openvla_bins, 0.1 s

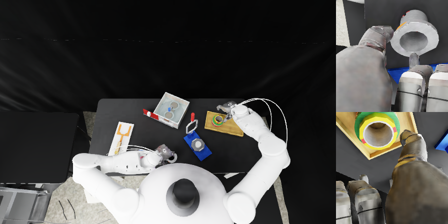R 377 23 1291, 2 44 90, 20 88 -44, 81, tips -52 -55 197, -48 -149 196, -18 -80 94, 2 -80 88, 23 -81 82. L -4 297 1186, 1 45 90, 60 -72 35, 44, tips -43 75 196, -42 127 197, -17 77 97, 3 78 91, 24 78 85. Camera 1295, -1 -45 -90

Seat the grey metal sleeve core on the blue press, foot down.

128 128 128 128 128 128 228 128 128 128 128 128 128 128 128 128 128 128 128 128 128 128 128 128 128 128 128 128 127 128 128 128 128 128 128 128 128 128 128 128 128 128 128 128
